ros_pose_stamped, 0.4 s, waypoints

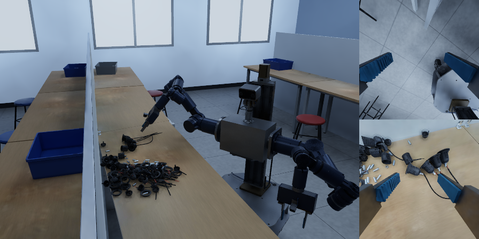R 389 -597 150, 37 -47 -80, -78 -62 0, 69. L 469 436 -39, 11 2 -99, 2 -100 -2, 92. Base. Head 0 12. Camera 1676 707 871, -74 -58 -34, -61 79 0
right_pose: {position: {x: 0.3886, y: -0.5967, z: 0.1499}, orientation: {x: 0.854, y: -0.413, z: 0.284, w: 0.138}}
right_gripper: {position: 0.0691}
left_pose: {position: {x: 0.4692, y: 0.4358, z: -0.0393}, orientation: {x: -0.998, y: -0.009, z: -0.054, w: 0.011}}
left_gripper: {position: 0.0916}
base: {forward: 0.0000, left: 0.0000, turn_left: 0.000}
head: {pan: 0.000, tilt: 0.202}

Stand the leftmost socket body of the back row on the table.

right_pose: {position: {x: 0.3885, y: -0.5968, z: 0.1499}, orientation: {x: 0.854, y: -0.413, z: 0.284, w: 0.139}}
right_gripper: {position: 0.0685}
left_pose: {position: {x: 0.4692, y: 0.4359, z: -0.0393}, orientation: {x: -0.998, y: -0.009, z: -0.055, w: 0.011}}
base: {forward: 0.0194, left: 0.0054, turn_left: 0.038}
